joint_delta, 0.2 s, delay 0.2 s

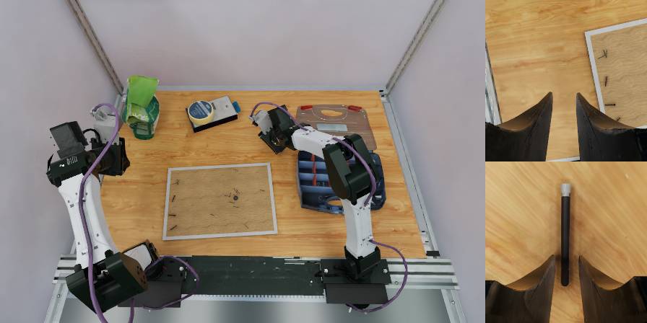R joints 27 123 84 -15 -1 -22, 455 -83 20, 50 28 -82, 71 -68 20, 26. L joints 27 62 65 -55 25 28, 259 377 235, 69 -12 -72, -16 -99 1, 22. Camera -155 14 969, 49 2 -87, 1 -100 -2

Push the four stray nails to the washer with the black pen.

R499503487496506509496 L500500500500500500499
